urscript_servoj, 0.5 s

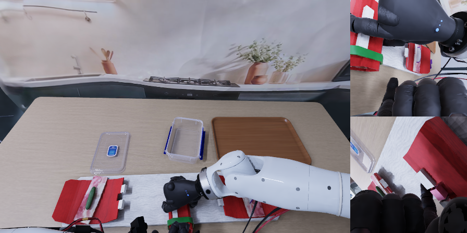R joints -36 -42 -3 -102 -101 -26 -22, 325 -17 53, 9 -1 -100, 2 -100 1, 67, tips -21 -114 209, -17 -197 199, -10 -146 111, 0 -145 100, 18 -139 91. L joints 41 -39 23 -132 142 -11 -21, 238 -17 118, 64 -4 -77, -7 -100 -1, 91, tips -25 87 210, -16 203 208, -2 137 116, 12 137 103, 26 136 94. Camera 84 -9 698, 69 0 -72, -1 -100 0
servoj([-0.6353, -0.7386, -0.0461, -1.7735, -1.7582, -0.4464, -0.3798]) # right
rq_move(74) # right
set_thumb([-0.021, -0.114, 0.209]) # right
set_index([-0.017, -0.197, 0.199]) # right
set_middle([-0.010, -0.146, 0.111]) # right
set_ring([0.000, -0.145, 0.100]) # right
set_little([0.018, -0.139, 0.091]) # right
servoj([0.7209, -0.6836, 0.3963, -2.3036, 2.4736, -0.1836, -0.3749]) # left
rq_move(16) # left
set_thumb([-0.025, 0.087, 0.210]) # left
set_index([-0.016, 0.203, 0.208]) # left
set_middle([-0.002, 0.137, 0.116]) # left
set_ring([0.012, 0.137, 0.103]) # left
set_little([0.026, 0.136, 0.094]) # left

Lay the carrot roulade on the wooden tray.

servoj([-0.6344, -0.7378, -0.0479, -1.7733, -1.7608, -0.4413, -0.3818]) # right
rq_move(110) # right
rq_move(9) # left
set_thumb([-0.025, 0.088, 0.211]) # left
set_index([-0.015, 0.202, 0.208]) # left
